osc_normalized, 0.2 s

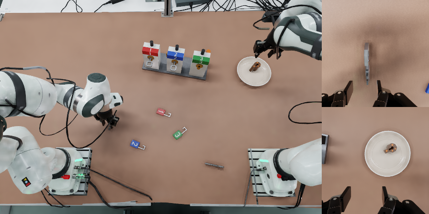R 471 -432 263, 0 -1 -100, -1 -100 1, 58. L 193 334 41, -31 10 -95, -33 -94 1, 46. Camera -43 32 1043, 32 2 -95, 0 -100 -2

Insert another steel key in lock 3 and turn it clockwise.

[0.000, 0.000, 0.000, 0.000, 0.000, 0.000, -0.31, -0.006, 0.001, -0.046, 0.000, 0.000, 0.000, -0.04]
